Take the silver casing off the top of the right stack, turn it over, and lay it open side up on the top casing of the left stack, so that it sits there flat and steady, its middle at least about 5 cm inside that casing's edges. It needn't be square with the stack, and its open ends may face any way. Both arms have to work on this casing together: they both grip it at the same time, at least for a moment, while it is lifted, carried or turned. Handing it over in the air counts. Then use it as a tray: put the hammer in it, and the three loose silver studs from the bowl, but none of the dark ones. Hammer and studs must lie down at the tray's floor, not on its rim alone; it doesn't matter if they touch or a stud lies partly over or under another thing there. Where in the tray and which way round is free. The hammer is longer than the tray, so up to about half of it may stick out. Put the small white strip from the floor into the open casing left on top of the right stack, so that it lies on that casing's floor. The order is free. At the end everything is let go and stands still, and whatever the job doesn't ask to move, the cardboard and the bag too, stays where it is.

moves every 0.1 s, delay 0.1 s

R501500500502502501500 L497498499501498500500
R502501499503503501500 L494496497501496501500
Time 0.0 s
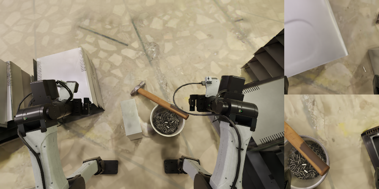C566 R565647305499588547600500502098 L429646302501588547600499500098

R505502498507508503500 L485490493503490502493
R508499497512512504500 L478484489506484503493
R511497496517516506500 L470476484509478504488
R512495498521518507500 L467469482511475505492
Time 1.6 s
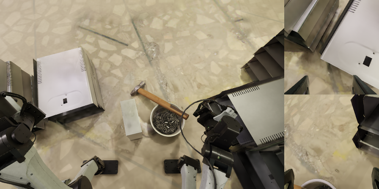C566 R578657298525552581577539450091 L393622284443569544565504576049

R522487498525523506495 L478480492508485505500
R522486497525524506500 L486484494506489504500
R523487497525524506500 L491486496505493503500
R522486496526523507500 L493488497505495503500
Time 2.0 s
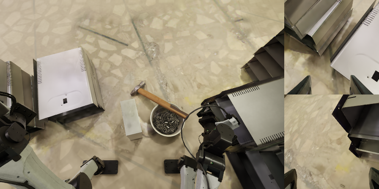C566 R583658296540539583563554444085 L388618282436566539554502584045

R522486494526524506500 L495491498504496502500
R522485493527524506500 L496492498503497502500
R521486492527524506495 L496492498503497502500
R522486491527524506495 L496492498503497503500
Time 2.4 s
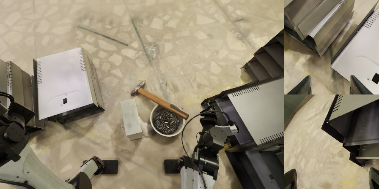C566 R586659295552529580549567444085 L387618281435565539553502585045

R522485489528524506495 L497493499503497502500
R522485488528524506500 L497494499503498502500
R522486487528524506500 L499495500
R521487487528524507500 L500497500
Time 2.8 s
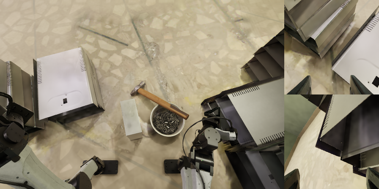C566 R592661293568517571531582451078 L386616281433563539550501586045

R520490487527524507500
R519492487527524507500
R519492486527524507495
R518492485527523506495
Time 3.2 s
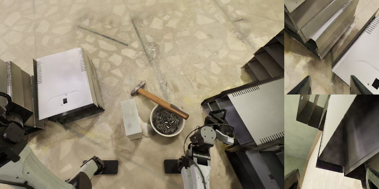C566 R597661291581509558516592463077 L386616281432563539550500587045

R514491487522518504500
R511492487520516504500
R510492488519515503500
R509495489518514504500
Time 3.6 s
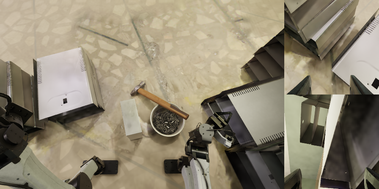C566 R601661289589505546507597476074 L386615281432562539550500587045

R507497491514511503500
R506498491513511503500
R507498491514511503500
R505499493511509502500
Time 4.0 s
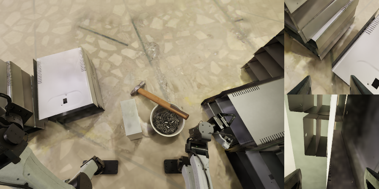C566 R603661287593503537502599488074 L386615281432562539550500587045

R504498494509507502500
R503496494508506501500
R502496494506505501500
R501496496505504500500
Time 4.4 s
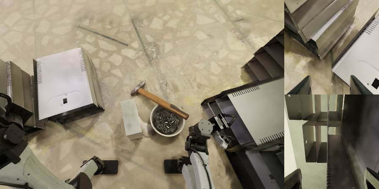C566 R605662287595503530499600495074 L386615281432562539550500587045

R501496497503502500500
R501496498503502500500
R500497498
R500497498
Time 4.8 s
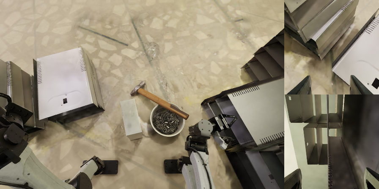C566 R605662286596503529498600497074 L386615281432562539550500587045

R500497499
R500497500
R500497501
R500498501
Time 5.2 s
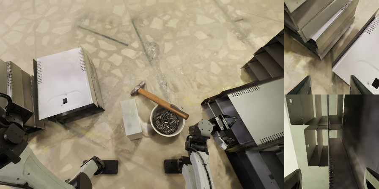C566 R605662286596502527498600498074 L386615281432562539550500587045

R500498501
R500498501
hold
hold
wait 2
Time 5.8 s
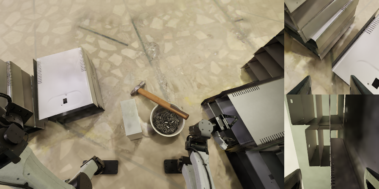C566 R605661286596502527498600498074 L386616281432562539550500587045

hold
R504500501
R508500503499499500500
R514500505
R519499506
R521499508
R521499509500497499500
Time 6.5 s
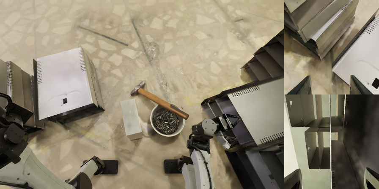C566 R609661286597503526498600498074 L386616281432562539550500587045

R520498510501496499500
R519495509502496499500
R512494508502497499500
R511495508501497499500
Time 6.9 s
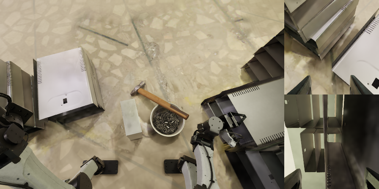C566 R616663288596504526497600496074 L386616281432562539550500587045

R510497506
R512498504
R510498503
R509497504
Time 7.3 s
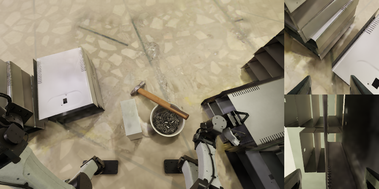C566 R619663290596504527497600497074 L386616281432562539550500587045

R509496504
R510497503
R510497503
R507497502
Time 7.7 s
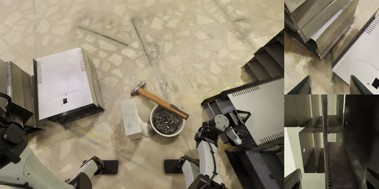C566 R621662291596504528497600497074 L386616281432562539550500587045

R504497501
R502497500
R502497499
R502497499
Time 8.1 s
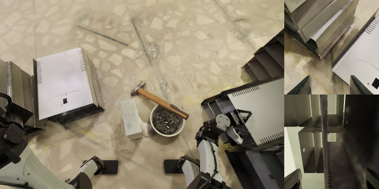C566 R623663292596504529497600497074 L386616281432562539550500587045

R502498499
R502498499
hold
hold
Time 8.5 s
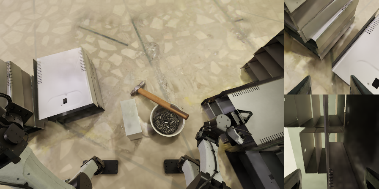C566 R623662291596503529497600498074 L386616281432562539550500587045

hold
R500501500499500500460
R500501500500500500460
R500501500500500500460
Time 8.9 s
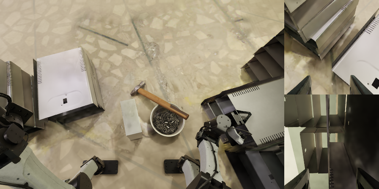C566 R623662291596503529498600498045 L386616281432562539550500587045

R500501500500500500466
R500501500500500500475
hold
R499504499
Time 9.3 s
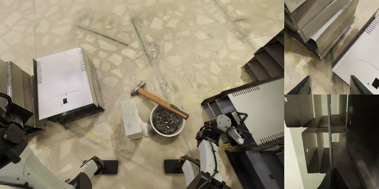C566 R623661291596502529498600499002 L386616281432562539550500587045

R499504499
R499504499
R499504499
R499504499
R500504499
R499504499
R500503499
R500503499
R500503500
R500503500
R500503500
R500503500
R500503500
R500498499499501499499
R500494498500502498499
R499478496505502493499
R498461495509502489499
R494444492514502483499
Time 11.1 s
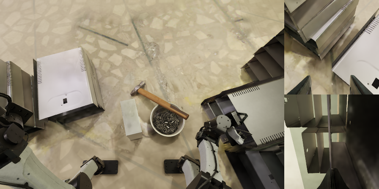C566 R623661291596502529498600499002 L386616281432562539550500587045

R490426489518503477499
R490428488518503478499
R485418486520503474499
R486421486522502476499
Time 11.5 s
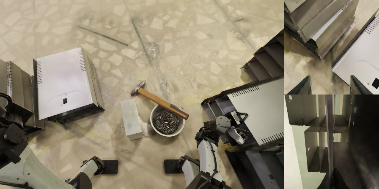C566 R623659291596499529503600496003 L386616281432562539550500587045

R487424486524502478498
R489427486526501480498
R490428486527501481498
R491429486527501482498
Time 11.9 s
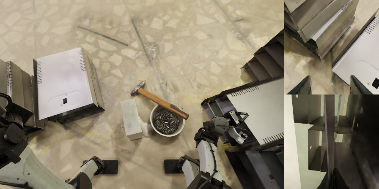C566 R622658291596495528508599491003 L386616281432562539550500587045

R491429486527501482498
R484419484529500477498
R485421485529499478498
R486424485531498479498
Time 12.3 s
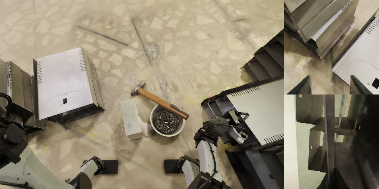C566 R621656291596493528511599488003 L386616281432562539550500587045

R488428485534497482498
R488430484535497483498
R484426484535496481498
R484426484536496481498
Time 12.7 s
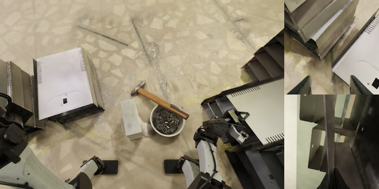C566 R620654291596491528515597483003 L386616281432562539550500587045

R485428484536496481498
R483426484535496480498
R484431484533496481498
R485434484532496482498
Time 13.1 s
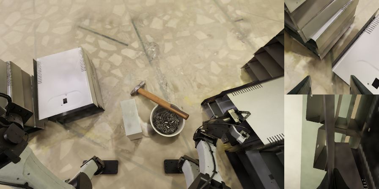C566 R619651291595486528519597485003 L386616281432562539550500587045

R485436484532495483498
R486439485532495484498
R487441485532495485498
R487441485532495485498
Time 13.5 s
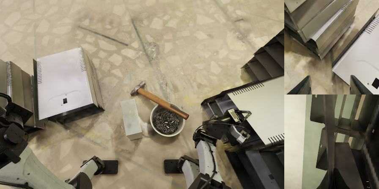C566 R619649291595483528521597485003 L386616281432562539550500587045

R487442485532495485498
R487442486532494485498
R487443486531495485498
R487446487530495486498
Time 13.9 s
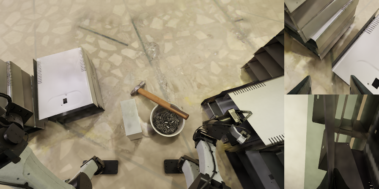C566 R619647290594481527523597488003 L386616281432562539550500587045

R488450487527495487498
R490454487524496488498
R491460487521497490498
R493467487518499491498
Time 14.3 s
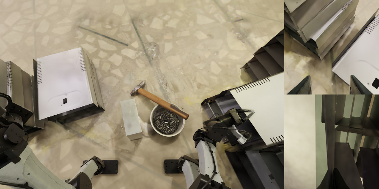C566 R617642290592474528527596499003 L386616281432562539550500587045

R494474488515500493498
R496480488512501494498
R497485489510501495498
R497488491508501496498
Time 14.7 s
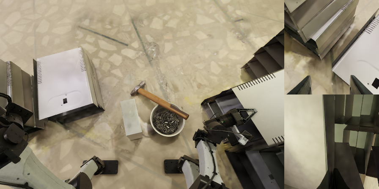C566 R616637290591469528531595507003 L386616281432562539550500587045

R498489492507501497498
R498490492507501497498
R498490492507501497498
R493485495506500495498
R489480499505499493498
R476466508503496487498
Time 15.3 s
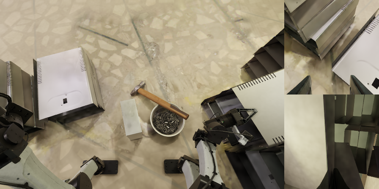C566 R616637290590468528531595508003 L386616281432562539550500587045

R466452515502493482498
R454437522500490476498
R447429526499489471498
R444424523499489468498
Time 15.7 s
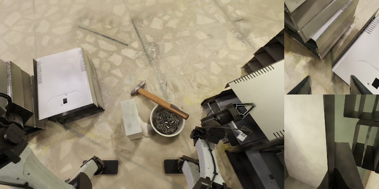C566 R610629293587462531538592506003 L386616281432562539550500587045

R457442514501491473498
R454441511501492472498
R450439509502492470498
R444432509502493468498
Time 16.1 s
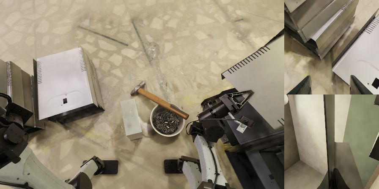C566 R598612301575447539556583504003 L386616281432562539550500587045

R451444506504492471498
R446442505504492468498
R443442506504493467498
R437441509503494465498
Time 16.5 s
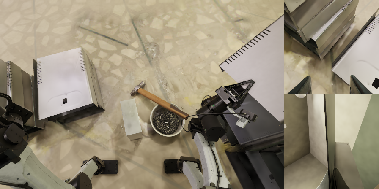C566 R589598303565437541568573505003 L386616281432562539550500587045

R432440510503493462498
R428447510502494460498
R427454511501495460498
R429465514500496462498
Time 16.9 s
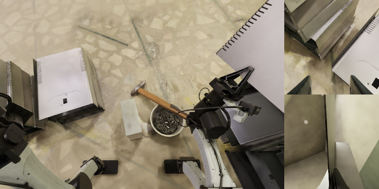C566 R575579304547421539583554510003 L386616281432562539550500587045

R433475518498497464498
R436486522496499467498
R439495527494500469498
R441503532492501471498
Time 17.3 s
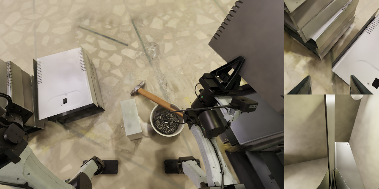C566 R559566301522408532595528515003 L386616281432562539550500587045

R443509536491502472498
R445516539489503474498
R446520541488503476498
R449525542487504478498
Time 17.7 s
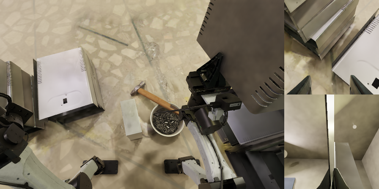C566 R544563301498404526599502514003 L386616281432562539550500587045

R450527544487505479499
R456530544487506482499
R462530544486507486499
R466531544486508488499
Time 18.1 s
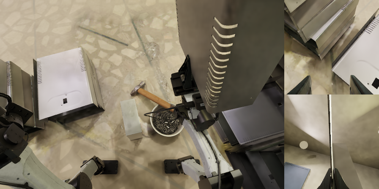C566 R526566302471407523596473512002 L386616281432562539550500587045

R469532544485509490499
R471534545485510491499
R472535548483511493499
R472538551482511493499
